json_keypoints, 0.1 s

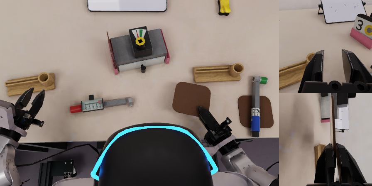R 192 -162 72, 87 45 -19, 21 0 98, 3. L 245 280 130, 92 -32 -21, -32 -95 2, 25. Camera 62 15 671, 30 -1 -95, -4 -100 0
{"right": {"points": [86.6, -215.4, 94.6, 189.1, -161.7, 61.0, 193.9, -161.7, 83.5]}, "left": {"points": [134.5, 317.6, 155.3, 238.2, 258.3, 130.0, 252.6, 301.0, 129.2]}}

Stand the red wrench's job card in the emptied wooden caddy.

{"right": {"points": [124.3, -212.4, 117.1, 225.4, -161.0, 76.5, 232.9, -165.5, 94.5]}, "left": {"points": [134.4, 317.7, 155.3, 237.8, 257.7, 130.0, 252.7, 301.6, 129.1]}}
